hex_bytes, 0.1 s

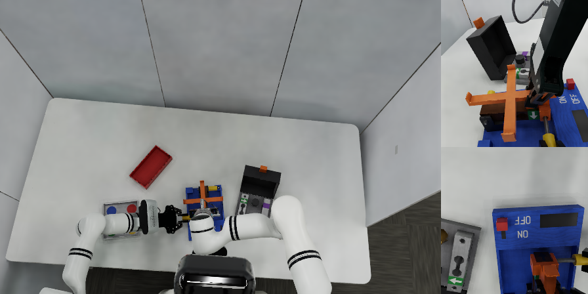R -51 1238 273, -3 93 37, -100 0 -9, 14. L -117 1266 251, 73 65 20, 7 21 -97, 15. Camera 1323, 0 93 37, 100 0 0

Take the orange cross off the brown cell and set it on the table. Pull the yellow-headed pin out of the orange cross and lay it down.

800800800800800800F4E7F57FF7EC800800800D67
